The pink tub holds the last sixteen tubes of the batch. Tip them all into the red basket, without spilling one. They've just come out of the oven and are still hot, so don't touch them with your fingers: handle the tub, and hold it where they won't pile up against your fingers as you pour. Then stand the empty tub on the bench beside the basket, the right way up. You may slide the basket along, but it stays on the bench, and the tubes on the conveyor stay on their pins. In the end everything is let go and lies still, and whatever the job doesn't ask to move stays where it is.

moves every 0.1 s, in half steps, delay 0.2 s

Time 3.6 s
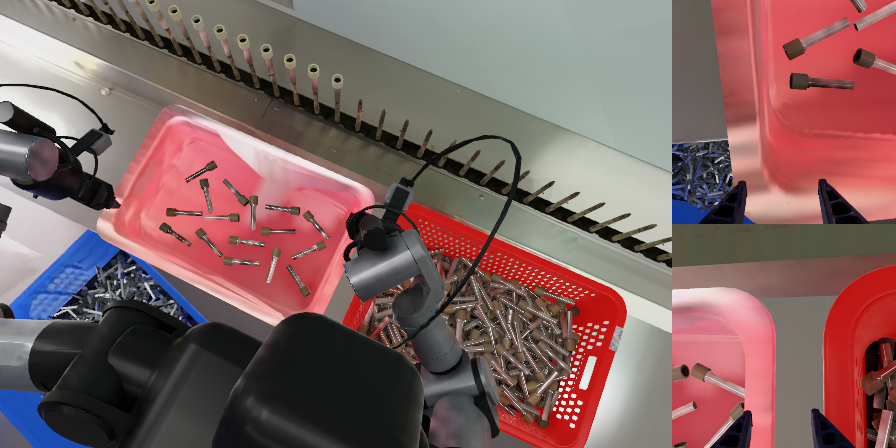C578 R518751297502589545590518460034e547715220 L381750309512599502589490456040e366675246

R488506502496502501500e526480520 L490506498497500503500
R490504500e536476525 L490506498496500501500e498486510
R498502504 L490506498496500501500e498486510
R493506501497500500500 L487506497497498503500
R491506502e517482517 L490506498
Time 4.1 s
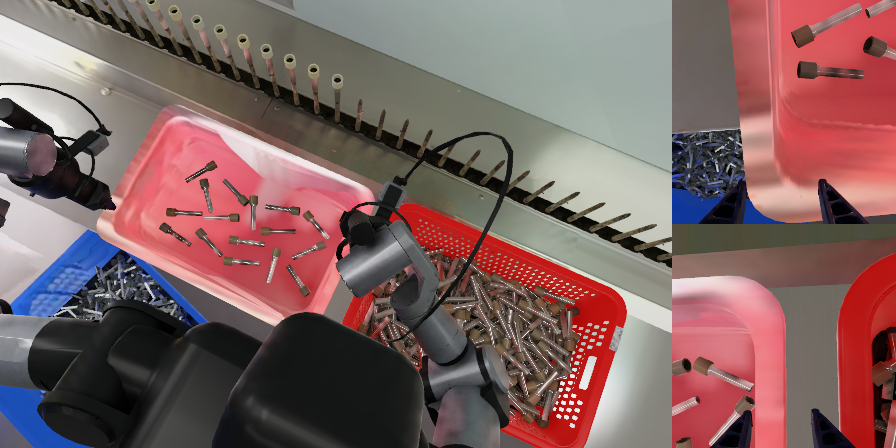C578 R515753297502591542589517459034e550712224 L378752309511599499590490457040e366673248

R493502501e526476520 L494502499
hold
hold
hold
hold
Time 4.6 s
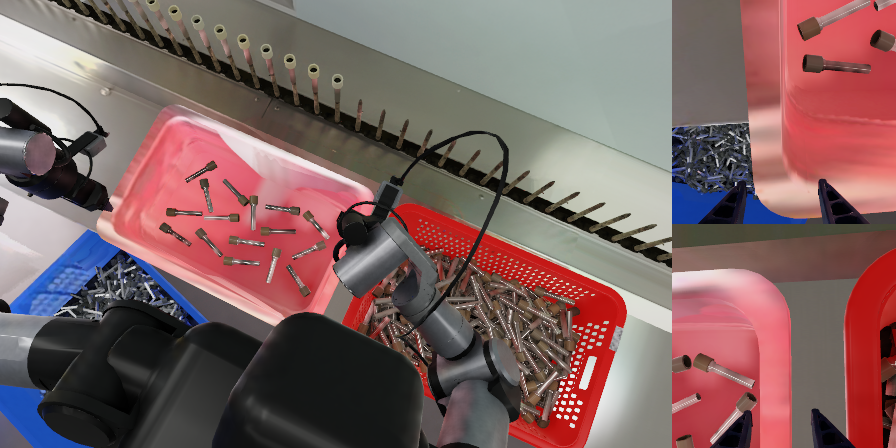C578 R513754297502591541589517458033e553709227 L377752308510599497590490458040e366673249

R495524504500502500500 L500526516498502501500
R489548506500506500500 L498552530498506501500
R492538499 L501538520
R495540509e516484513 L502540506
R496548524e516478520 L501552502
R508550522 L505554496
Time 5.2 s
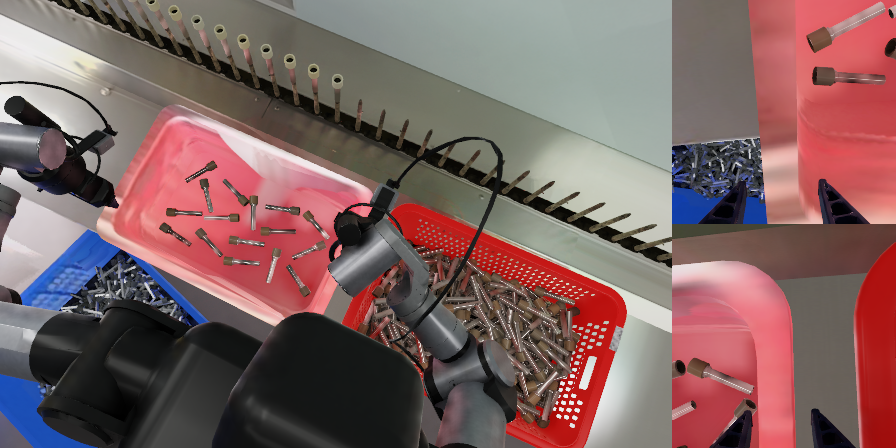C578 R512761299502591541588517456033e552710226 L376760312509600497589490456040e368676254

R503528510 L504530499
R499522508 L503524500
R495524512e500490513 L501528502
R496526511e503486516 L503528497
R503520510 L502522499
